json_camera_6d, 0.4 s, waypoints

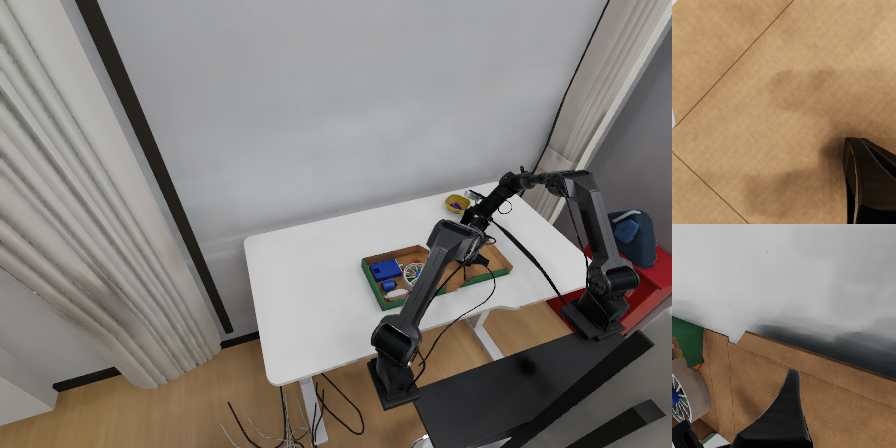R 504 14 1313, -55 72 42, 77 24 60, 71. L 456 137 1225, 18 43 88, 88 33 -34, 0. Camera 961, -1 -73 -69
{"right": {"position": [0.504, 0.014, 1.313], "rotation": [-0.332, -0.647, 0.686, 0.766, 0.240, 0.597], "gripper": 0.071}, "left": {"position": [0.456, 0.137, 1.225], "rotation": [0.437, -0.840, 0.321, 0.881, 0.327, -0.341], "gripper": 0.000}}

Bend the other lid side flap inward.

{"right": {"position": [0.495, 0.000, 1.322], "rotation": [-0.322, -0.651, 0.687, 0.756, 0.260, 0.601], "gripper": 0.070}, "left": {"position": [0.446, 0.159, 1.231], "rotation": [0.448, -0.815, 0.368, 0.882, 0.334, -0.333], "gripper": 0.000}}
